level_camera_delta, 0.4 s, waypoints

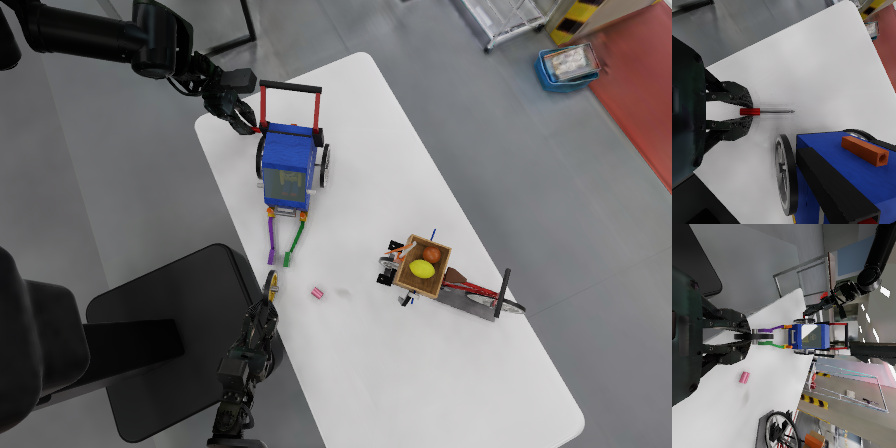R -170 820 8, 13 46 88, 99 0 -15, 12. L -246 871 506, 33 94 -6, -15 -1 -99, 16. Camera 899, 0 97 24, 100 0 0

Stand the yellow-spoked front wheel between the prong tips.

R500500500500500500488 L499513499500500500484
